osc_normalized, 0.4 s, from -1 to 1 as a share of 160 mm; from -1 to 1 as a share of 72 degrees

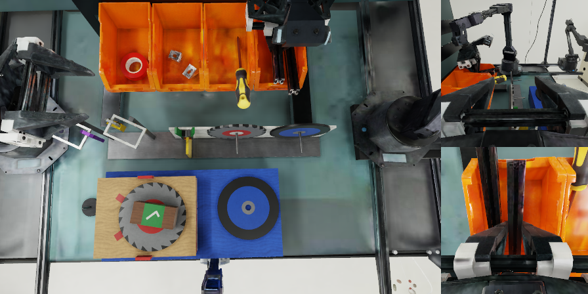R 156 -143 176, -19 0 -98, 1 100 0, 19. L -9 185 330, -4 -100 4, -100 4 3, 61. Camera -147 -6 682, 16 -2 -99, -2 -100 2

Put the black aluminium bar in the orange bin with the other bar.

[-0.003, 0.003, 0.001, 0.004, 0.000, 0.007, -0.12, 0.000, 0.000, 0.000, 0.000, 0.000, 0.000, -1.00]
